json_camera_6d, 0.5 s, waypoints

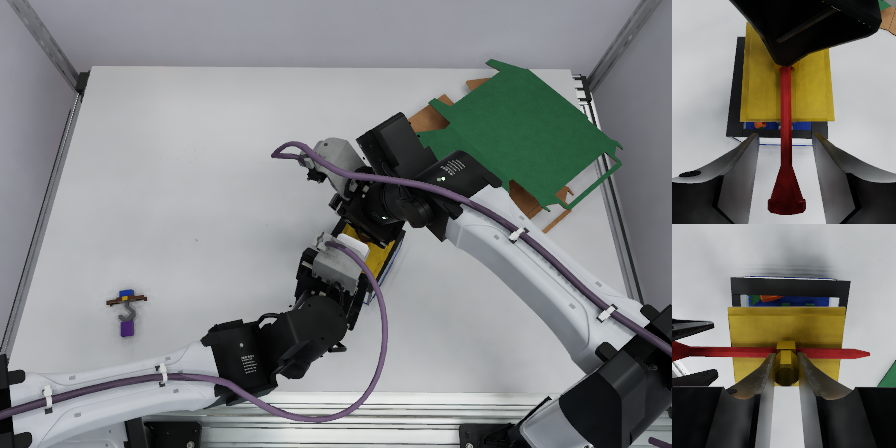R 44 8 740, -45 15 88, 47 -80 38, 19. L 10 84 735, 42 -57 70, 89 43 -18, 40. Camera 860, 0 -42 -91
{"right": {"position": [0.044, 0.008, 0.740], "rotation": [-0.759, -0.581, -0.293, 0.467, -0.800, 0.377], "gripper": 0.019}, "left": {"position": [0.010, 0.084, 0.735], "rotation": [0.196, -0.699, -0.687, 0.887, 0.426, -0.180], "gripper": 0.040}}

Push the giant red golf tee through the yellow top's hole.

{"right": {"position": [0.044, 0.008, 0.740], "rotation": [-0.759, -0.581, -0.293, 0.467, -0.800, 0.377], "gripper": 0.000}, "left": {"position": [0.010, 0.082, 0.733], "rotation": [0.190, -0.698, -0.690, 0.885, 0.426, -0.187], "gripper": 0.000}}
